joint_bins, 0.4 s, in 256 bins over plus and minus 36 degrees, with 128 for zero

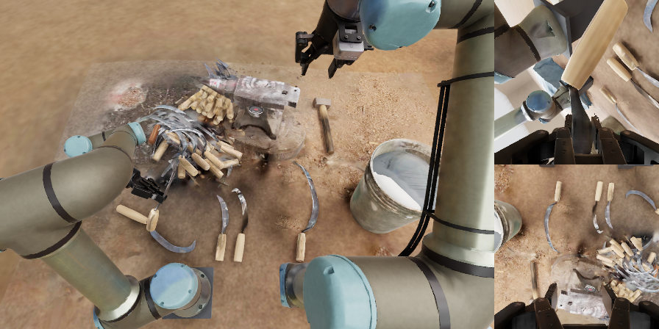R joints 89 -99 59 -64 -87 0, 399 -114 805, 23 5 -97, 0 100 5, 58. L joints 113 -68 106 -62 -126 113, 292 350 346, -45 -83 -34, 66 -5 -75, 26. Camera -87 48 1197, 52 0 -86, -1 -100 0

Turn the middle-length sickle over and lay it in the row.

128 128 128 128 128 128 170 103 144 147 173 77 202 0
